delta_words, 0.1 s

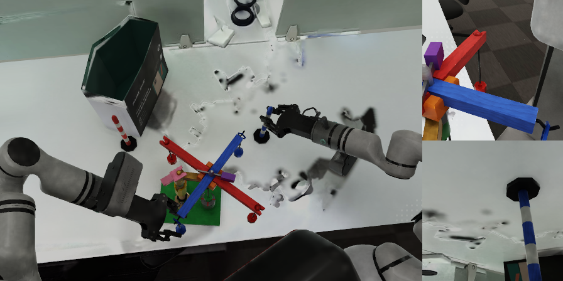R 143 869 400, -70 50 51, -59 0 -81, 27. L -70 775 121, 70 69 -18, -25 0 -97, 34. Camera 1017, 0 93 36, 100 0 0

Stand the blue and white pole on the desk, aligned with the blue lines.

R right 19 up 12 near 12 tipaway 0 open 1 L right 0 open 1
